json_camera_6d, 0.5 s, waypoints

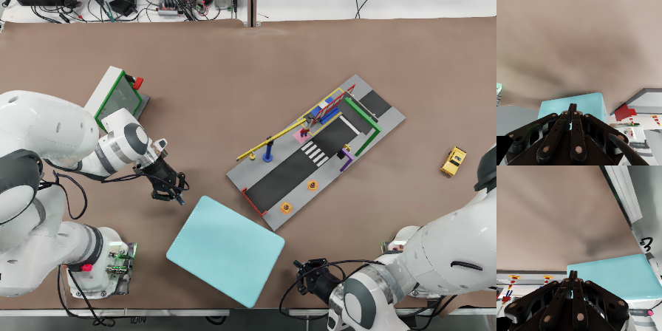R 155 312 926, -49 -20 85, -69 68 -24, 0. L -229 119 998, 42 76 49, 78 -58 23, 0. Camera 1045, -1 -34 -94
{"right": {"position": [0.155, 0.312, 0.926], "rotation": [0.525, 0.707, 0.475, -0.694, 0.678, -0.242], "gripper": 0.000}, "left": {"position": [-0.229, 0.119, 0.998], "rotation": [-0.457, -0.286, 0.842, 0.782, -0.581, 0.226], "gripper": 0.000}}

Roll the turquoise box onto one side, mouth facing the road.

{"right": {"position": [0.154, 0.311, 0.925], "rotation": [0.522, 0.706, 0.479, -0.693, 0.678, -0.243], "gripper": 0.000}, "left": {"position": [-0.228, 0.116, 1.000], "rotation": [-0.447, -0.283, 0.849, 0.773, -0.599, 0.207], "gripper": 0.000}}
